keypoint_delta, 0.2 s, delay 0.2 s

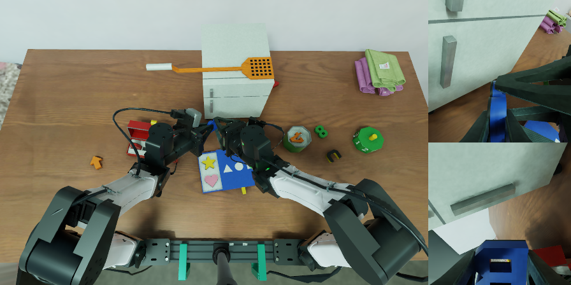R 23 656 297, -55 39 74, 3 89 -45, 35. L -9 648 285, 71 31 64, 71 -34 -62, 12. Camera 794, 1 94 34, 100 -1 0

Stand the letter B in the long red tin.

R500500500500487507500513493 L499500500495504505504499496
